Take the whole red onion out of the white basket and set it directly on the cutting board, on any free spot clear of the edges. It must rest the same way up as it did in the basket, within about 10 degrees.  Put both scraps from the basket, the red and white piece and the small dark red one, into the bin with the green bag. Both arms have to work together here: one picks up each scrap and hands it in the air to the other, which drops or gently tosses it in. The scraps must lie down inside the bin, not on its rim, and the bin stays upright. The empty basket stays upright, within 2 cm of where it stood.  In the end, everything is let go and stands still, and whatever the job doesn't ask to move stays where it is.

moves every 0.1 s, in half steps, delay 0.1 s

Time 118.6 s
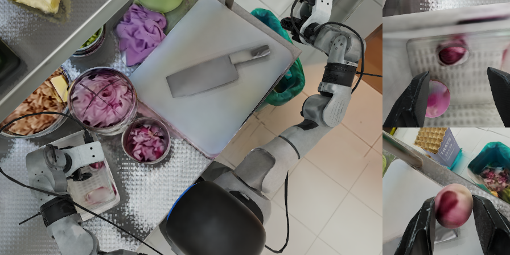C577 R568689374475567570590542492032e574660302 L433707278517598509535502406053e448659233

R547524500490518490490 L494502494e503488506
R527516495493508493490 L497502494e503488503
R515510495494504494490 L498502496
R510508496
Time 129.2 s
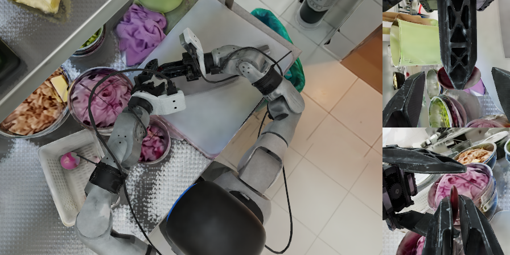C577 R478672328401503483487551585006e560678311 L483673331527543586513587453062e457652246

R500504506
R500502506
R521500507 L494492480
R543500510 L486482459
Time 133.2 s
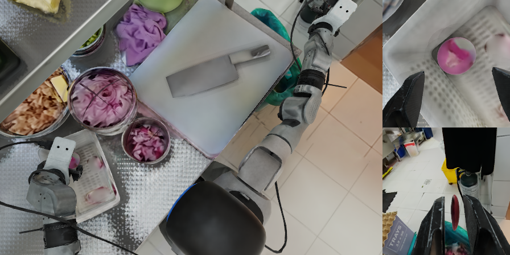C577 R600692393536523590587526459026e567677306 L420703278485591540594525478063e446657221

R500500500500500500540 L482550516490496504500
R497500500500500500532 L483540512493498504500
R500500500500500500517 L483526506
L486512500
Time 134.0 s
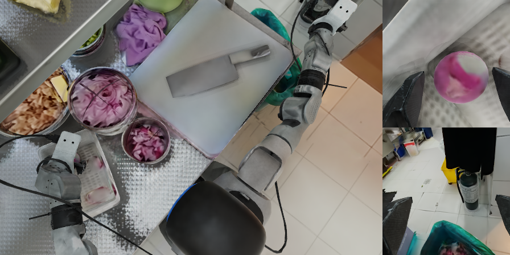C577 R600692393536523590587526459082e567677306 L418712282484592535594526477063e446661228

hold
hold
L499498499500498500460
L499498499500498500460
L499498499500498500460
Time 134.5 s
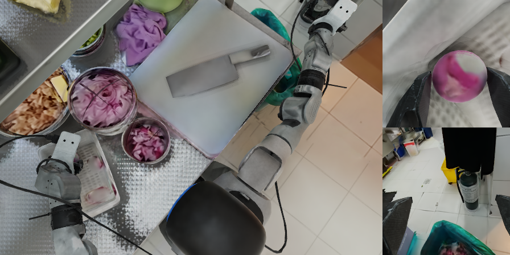C577 R600692393536523590587526459082e567677306 L417712281483592535594526477048e446661227

L500498500500500500460
L500498500500500500460
L500500500500500500460
R497500494496500502500 L508480497503506500490
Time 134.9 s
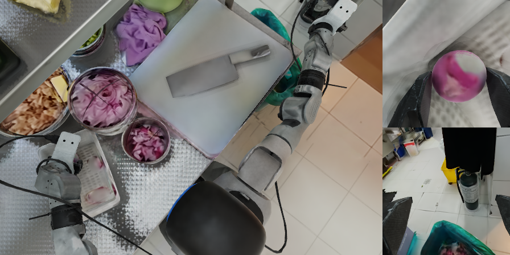C577 R600692393536523590587526459082e567677306 L417712281483592535594526477047e446661227

R494500489490500502500 L518460495504510498490
R487500479480496506500 L544422492510524496490
R481506471472496512500 L565398493514536494490
R478506465468494513500 L595394499517548485490
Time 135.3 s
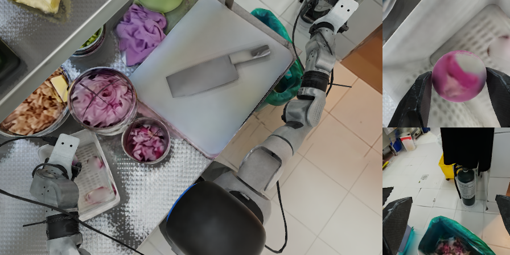C577 R600692390536530588587523457082e569676305 L420703279486591539592526472047e446656222

R474498467468494513500 L620406510515556478490
R475498465466494512500 L639430522512560470490
R477502464465494514500 L648446528509562467490
R481506462466494512500 L652458535508562469490
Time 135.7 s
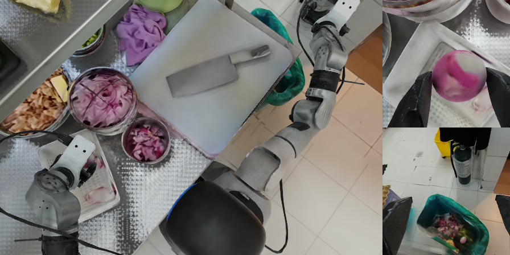C577 R597691384531549582587519455082e572671303 L440687281511588547583518447047e448650217

R485508464468496513500 L654462536508560472490e498510542
R491512469475498512500 L651474542508554480490e501512559
R492512476480500509500 L644480546508548488490
R498512484489500506500 L636494555507538501490
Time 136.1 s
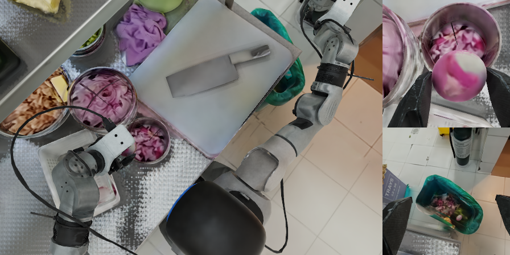C577 R594691379526563573588517455082e572665304 L467682288539582541561510421047e449650225

R500508492494500503500 L633504561506532511490
R500506494 L625518566506524520490
R498504496 L615524571506518525490
R498506496 L604538574506512528490
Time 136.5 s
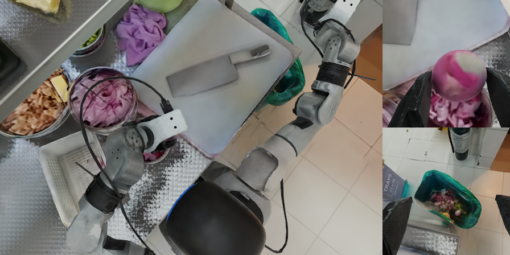C577 R594691378526565571587516454082e572664304 L492684299541585534540517410047e457649243

R501506496 L595548574506510531490e603514592
R500504497 L566566561505504527490e588534570
L542574549503500523490
L515572534502496516490
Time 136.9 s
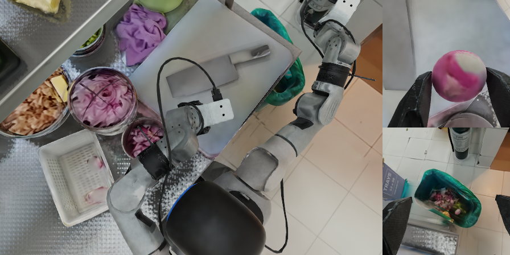C577 R594692378525566571587516454082e572665304 L511694309528591531527524407047e473651259

L505570521502496510490
L497550514502496507490
L500536508
L500518506
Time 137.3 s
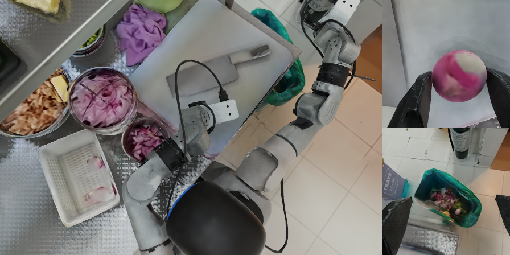C577 R594692378525566571587516454082e572665304 L513705312521592532527526407047e478657262

L500510503
L501504501
L501504501
L501504501
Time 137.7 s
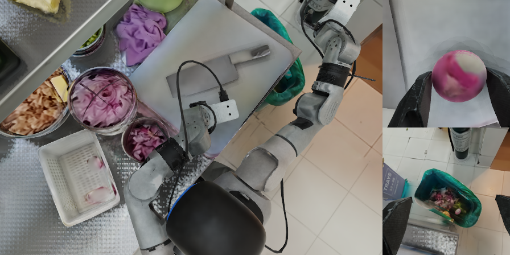C577 R594692378525566571587516454082e572665304 L513707313520592532527526407047e479657263

L501504501
hold
hold
hold
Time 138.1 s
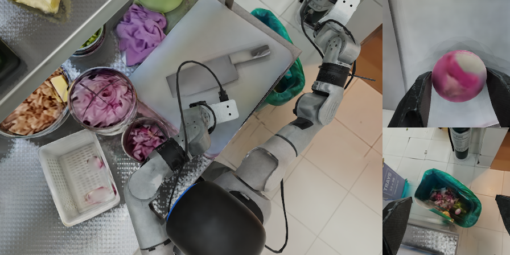C577 R594692378525566571587516454082e572665304 L513707313521592532527526407047e479658263

hold
L500500500500500500516
L500500500500500500516
L500500500500500500513
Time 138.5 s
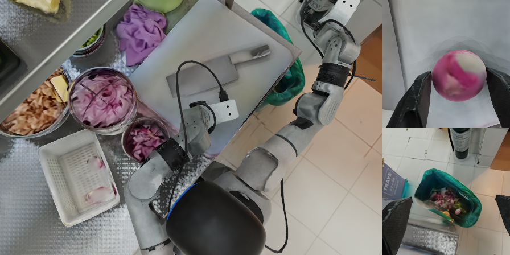C577 R594692378525566571587516454082e572665304 L513707313521592532527526407054e479658263

hold
hold
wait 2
L497486494
L494472489
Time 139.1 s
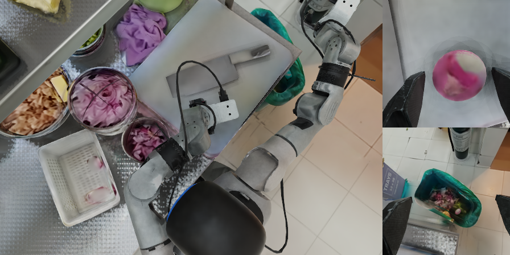C577 R594692378525566571587516454082e572665304 L513707313521592533527526408062e478657262

L487440485498502490500
L484420482497506480500
L480412492496510466500
L483418503496516455500
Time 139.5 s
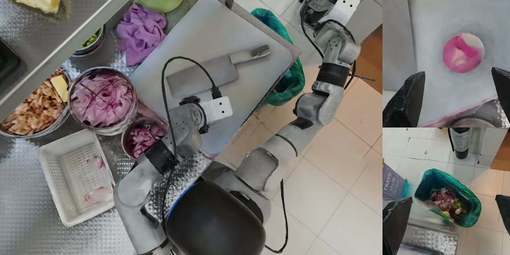C577 R594692378525566571587516454082e572665304 L508697312527591532529524407062e474653260

L483428512497516451500
L482434516499514452500
L486450512501512465500
L489462509501508476500
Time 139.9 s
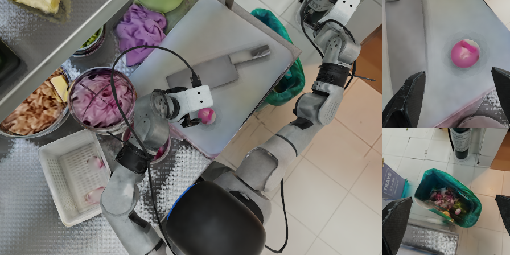C577 R594692378525566571587516454082e572665304 L505686313553580527527514405062e468653257

L494476503501504487500
L499486501500502494500
L504492498
L504494498
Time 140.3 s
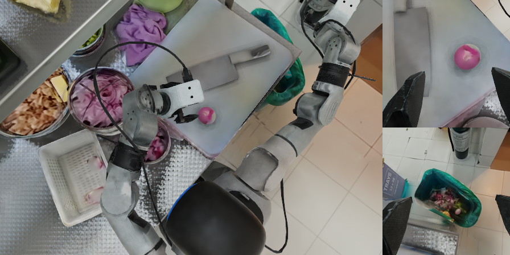C577 R594692378525566571587516454082e572665304 L503682315559576526526513404062e468654257

L506494497
L506494497
L504496498
L501496499
hold
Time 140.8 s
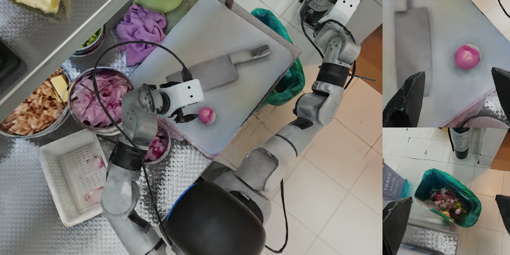C577 R594692378525566571587516454082e572665304 L503682315559576526526512404062e468653257

hold
hold
hold
hold
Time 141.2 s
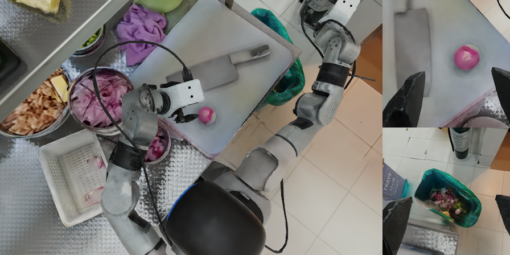C577 R594692378525566571587516454082e572665304 L504682314559576526526512404062e468653257

hold
hold
hold
hold
